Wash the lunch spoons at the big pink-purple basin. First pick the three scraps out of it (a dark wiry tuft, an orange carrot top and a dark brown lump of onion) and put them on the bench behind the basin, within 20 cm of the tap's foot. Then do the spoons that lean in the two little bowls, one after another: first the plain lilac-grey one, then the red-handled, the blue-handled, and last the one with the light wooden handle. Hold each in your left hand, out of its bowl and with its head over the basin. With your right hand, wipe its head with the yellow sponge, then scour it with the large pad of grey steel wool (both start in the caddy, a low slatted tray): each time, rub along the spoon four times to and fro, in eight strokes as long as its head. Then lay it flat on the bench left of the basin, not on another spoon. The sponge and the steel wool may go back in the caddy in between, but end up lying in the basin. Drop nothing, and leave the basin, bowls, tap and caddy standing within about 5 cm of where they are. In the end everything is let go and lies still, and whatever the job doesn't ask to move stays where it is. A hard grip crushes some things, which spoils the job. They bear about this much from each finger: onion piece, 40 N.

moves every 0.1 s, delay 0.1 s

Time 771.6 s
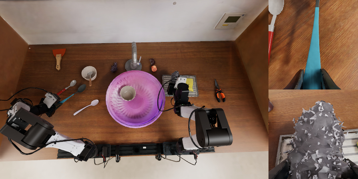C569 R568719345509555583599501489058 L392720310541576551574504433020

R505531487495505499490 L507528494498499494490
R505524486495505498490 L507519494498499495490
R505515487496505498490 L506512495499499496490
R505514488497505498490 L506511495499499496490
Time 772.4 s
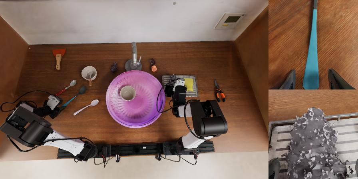C569 R569725342512558581599500486085 L393725309543575549575500434040

R502503497 L501502499
hold
hold
hold
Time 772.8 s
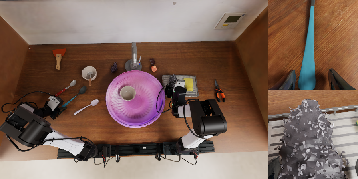C569 R570726341514558580599499484085 L394726309544575550575499434040

R499484500 L503484502
R499467500 L505468503500498500500
R501444503504499500500 L514459511497491501500
R502426510510499501500 L520452521496484504500
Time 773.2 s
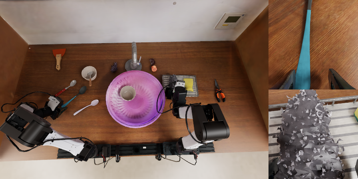C569 R570723337514564576599497484085 L395722308544575550578496437040

R504439512517498500500 L528455525494480503506
R505457511522497499500 L531463524491477500506
R506482503515497498500 L522475515491479498500
R508501493510496497500 L521476513490478498500
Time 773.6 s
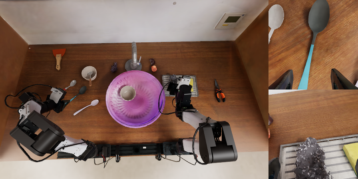C569 R572706341514543589599502483085 L406709317533578553588495453045

R509503494512495496500 L522475515490477499500
R507506494509495496500 L519476514492481501500
R508510492506494495500 L519473515493479501500
R510505493509493495500 L520473515492477502500
